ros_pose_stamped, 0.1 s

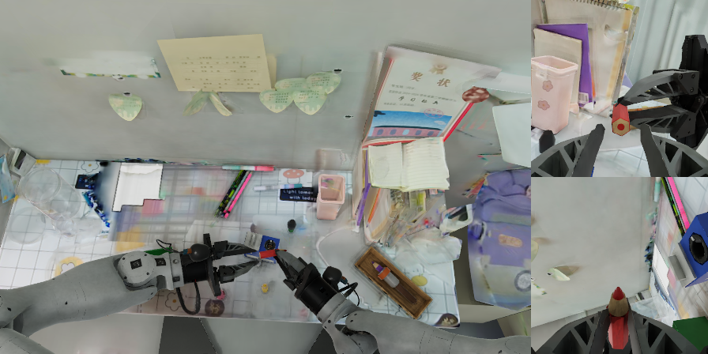R 345 -37 171, 70 70 -12, -27 10 -96, 15. L 334 17 180, 26 -95 -17, -93 -29 21, 33. Camera 66 -32 1227, 41 2 -91, 4 -100 -1
right_pose: {position: {x: 0.3450, y: -0.0375, z: 0.1706}, orientation: {x: -0.647, y: 0.375, z: -0.171, w: 0.642}}
right_gripper: {position: 0.0151}
left_pose: {position: {x: 0.3343, y: 0.0170, z: 0.1800}, orientation: {x: 0.656, y: -0.396, z: 0.465, w: 0.443}}
left_gripper: {position: 0.0327}

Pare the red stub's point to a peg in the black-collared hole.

right_pose: {position: {x: 0.3450, y: -0.0374, z: 0.1706}, orientation: {x: -0.647, y: 0.375, z: -0.171, w: 0.642}}
right_gripper: {position: 0.0000}
left_pose: {position: {x: 0.3344, y: 0.0104, z: 0.1790}, orientation: {x: 0.656, y: -0.398, z: 0.464, w: 0.442}}
left_gripper: {position: 0.0315}
